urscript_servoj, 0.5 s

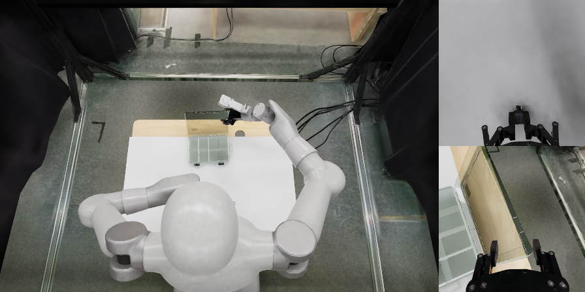R joints 62 29 -79 -59 35 17 37, 586 -51 138, 33 60 -73, 93 -32 16, 50. L joints -36 33 85 -109 18 50 -57, 206 24 24, -6 -22 -97, -94 35 -2, 12. Camera 2 -37 1374, 33 1 -94, 0 -100 -1
servoj([1.0813, 0.5014, -1.3745, -1.0296, 0.6068, 0.3019, 0.6494]) # right
rq_move(75) # right
servoj([-0.6200, 0.5779, 1.4800, -1.9073, 0.3202, 0.8697, -1.0034]) # left
rq_move(212) # left

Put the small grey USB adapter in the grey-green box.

rq_move(73) # right
servoj([-0.7153, 0.6651, 1.2949, -1.8543, 0.1926, 0.7517, -1.0600]) # left
rq_move(255) # left
